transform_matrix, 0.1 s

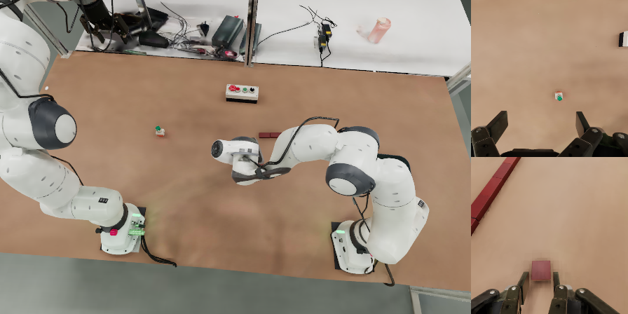R 320 -79 33, 20 -53 -82, -94 -35 0, 35. L 584 515 483, 0 -8 -100, -3 -100 8, 88. Camera -141 14 1178, 39 1 -92, 8 -100 2
right matrix: 0.286 -0.937 0.202 0.320 -0.772 -0.351 -0.530 -0.079 0.567 -0.005 -0.824 0.033; gripper: 0.035
left matrix: 1.000 -0.030 -0.003 0.584 -0.031 -0.997 -0.078 0.515 0.000 0.078 -0.997 0.483; gripper: 0.088

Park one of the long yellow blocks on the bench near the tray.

right matrix: 0.298 -0.933 0.204 0.314 -0.760 -0.361 -0.540 -0.071 0.577 0.006 -0.817 0.046; gripper: 0.036
